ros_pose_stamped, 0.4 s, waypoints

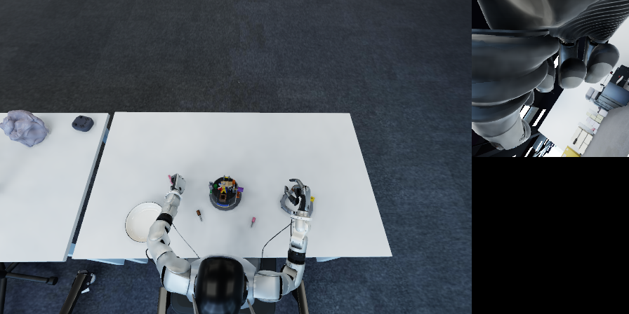R 353 -216 274, 50 85 19, 67 -51 54, 23, tips -40 76 128, -38 112 128, -32 75 77, -47 78 73, -57 81 60. L 407 289 26, 25 54 -80, 90 -44 -2, 26, tips 13 77 131, 11 117 130, 14 81 76, 29 84 75, 42 84 66. Camera -6 -28 1121, 48 2 -88, 8 -100 2
right_pose: {position: {x: 0.3526, y: -0.2163, z: 0.2736}, orientation: {x: -0.438, y: -0.460, z: -0.752, w: 0.175}}
right_gripper: {position: 0.0234}
right_thumb: {thumb_x: -0.0403, thumb_y: 0.0757, thumb_z: 0.1284}
right_index: {index_x: -0.0383, index_y: 0.1121, index_z: 0.1285}
right_middle: {middle_x: -0.0325, middle_y: 0.0754, middle_z: 0.0773}
right_ring: {ring_x: -0.0471, ring_y: 0.0778, ring_z: 0.0729}
right_little: {little_x: -0.0570, little_y: 0.0807, little_z: 0.0599}
left_pose: {position: {x: 0.4069, y: 0.2888, z: 0.0258}, orientation: {x: -0.808, y: -0.499, z: -0.261, w: 0.172}}
left_gripper: {position: 0.0260}
left_thumb: {thumb_x: 0.0134, thumb_y: 0.0773, thumb_z: 0.1312}
left_index: {index_x: 0.0112, index_y: 0.1165, index_z: 0.1301}
left_middle: {middle_x: 0.0139, middle_y: 0.0813, middle_z: 0.0764}
left_ring: {ring_x: 0.0291, ring_y: 0.0838, ring_z: 0.0747}
left_little: {little_x: 0.0424, little_y: 0.0844, little_z: 0.0662}

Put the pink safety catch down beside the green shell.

right_pose: {position: {x: 0.3527, y: -0.2162, z: 0.2738}, orientation: {x: -0.437, y: -0.460, z: -0.753, w: 0.175}}
right_gripper: {position: 0.0276}
right_index: {index_x: -0.0383, index_y: 0.1118, index_z: 0.1284}
right_middle: {middle_x: -0.0325, middle_y: 0.0754, middle_z: 0.0774}
left_pose: {position: {x: 0.4102, y: 0.2895, z: 0.0162}, orientation: {x: -0.807, y: -0.500, z: -0.262, w: 0.172}}
left_gripper: {position: 0.0308}
left_thumb: {thumb_x: 0.0136, thumb_y: 0.0779, thumb_z: 0.1310}
left_index: {index_x: 0.0113, index_y: 0.1157, index_z: 0.1299}
